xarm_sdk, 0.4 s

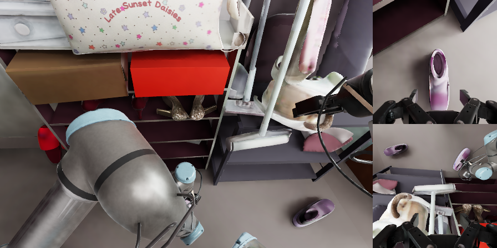R 379 -357 797, 49 1 -87, -3 100 -1, 87. L 404 -71 171, 3 -2 -100, -51 -86 0, 88. Camera 87 0 1134, 62 -11 -77, -10 -99 6
right.set_servo_cartesian([379.1, -357.0, 797.3, -179.6, 29.4, -178.0])
right.set_gripper_position(844)
left.set_servo_cartesian([404.3, -71.0, 171.4, -180.0, -1.8, -30.4])
left.set_gripper_position(850)

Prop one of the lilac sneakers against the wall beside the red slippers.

left.set_servo_cartesian([404.3, -78.3, 170.4, -180.2, -2.1, -29.5])
